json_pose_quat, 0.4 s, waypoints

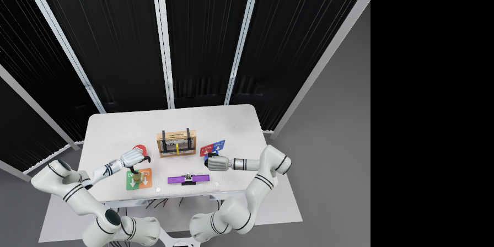R 349 -203 164, 55 11 -83, -20 98 0, 23, tips -16 97 108, -32 118 133, -29 87 77, -41 86 60, -60 81 54. L 327 171 156, -34 -45 -82, 62 -76 16, 76, tips 22 80 127, 42 143 142, 36 84 80, 49 85 63, 64 81 53. Camera -121 -46 1233, 55 -2 -83, -6 -100 -1
{"right": {"position": [0.349, -0.203, 0.164], "rotation": [0.290, -0.098, 0.951, 0.029], "gripper": 0.023, "thumb": [-0.016, 0.097, 0.108], "index": [-0.032, 0.118, 0.133], "middle": [-0.029, 0.087, 0.077], "ring": [-0.041, 0.086, 0.060], "little": [-0.060, 0.081, 0.054]}, "left": {"position": [0.327, 0.171, 0.156], "rotation": [0.169, 0.907, 0.299, -0.243], "gripper": 0.076, "thumb": [0.022, 0.080, 0.127], "index": [0.042, 0.143, 0.142], "middle": [0.036, 0.084, 0.080], "ring": [0.049, 0.085, 0.063], "little": [0.064, 0.081, 0.053]}}

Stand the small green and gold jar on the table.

{"right": {"rotation": [0.291, -0.098, 0.951, 0.029], "gripper": 0.028, "thumb": [-0.015, 0.098, 0.108], "little": [-0.060, 0.081, 0.055]}, "left": {"position": [0.315, 0.224, 0.080], "rotation": [0.087, 0.908, 0.331, -0.243], "gripper": 0.082, "index": [0.043, 0.143, 0.142]}}
